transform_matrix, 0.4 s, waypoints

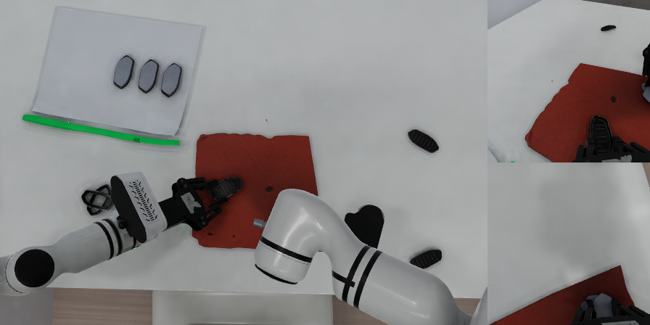R 244 -169 22, 0 0 -100, -97 24 0, 25. L 297 -20 22, 35 -59 -73, -86 -51 0, 29. Camera 282 -191 843, 9 14 -99, 3 -99 -14
right matrix: -0.239 -0.971 0.002 0.244 -0.971 0.239 0.001 -0.169 -0.001 -0.002 -1.000 0.022; gripper: 0.025
left matrix: 0.369 -0.863 0.345 0.297 -0.632 -0.505 -0.587 -0.020 0.681 -0.002 -0.732 0.022; gripper: 0.029

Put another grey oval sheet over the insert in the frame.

right matrix: -0.052 -0.999 0.002 0.261 -0.999 0.052 -0.003 -0.149 0.003 -0.003 -1.000 0.052; gripper: 0.019
left matrix: 0.368 -0.863 0.345 0.298 -0.632 -0.505 -0.588 -0.021 0.682 -0.002 -0.731 0.022; gripper: 0.019
